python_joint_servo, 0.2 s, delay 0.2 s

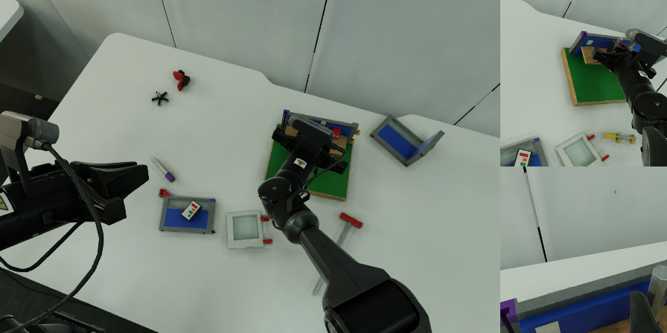R joints 40 145 -103 84 -52 -56, 548 -39 111, 92 -21 -34, -22 -97 -1, 23. L joints -15 51 -49 -21 38 -8, 265 188 360, 72 -42 -56, -15 -87 46, 14. Camera 164 -1 733, 38 13 -92, 31 -95 0
right.servo_j([0.706, 2.536, -1.790, 1.459, -0.913, -0.972])
right.gripper.move(0.023)
left.servo_j([-0.254, 0.885, -0.854, -0.362, 0.667, -0.146])
left.gripper.move(0.014)

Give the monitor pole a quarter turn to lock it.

right.servo_j([0.688, 2.491, -1.730, 1.359, -0.875, -0.907])
right.gripper.move(0.024)
